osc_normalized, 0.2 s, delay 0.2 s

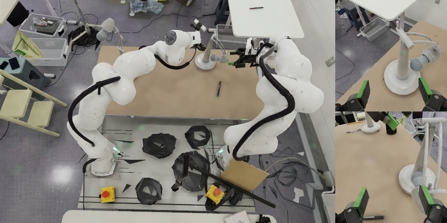R 542 -376 198, 25 88 -40, 96 -28 -2, 82. L 636 -191 226, 54 -57 -62, -73 -69 -1, 82. Camera -293 16 1123, 43 -1 -90, 2 -100 2

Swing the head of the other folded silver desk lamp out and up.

[0.146, -0.032, -0.130, -0.004, -0.001, -0.045, -1.00, -0.016, -0.061, -0.026, -0.069, -0.059, 0.006, -1.00]
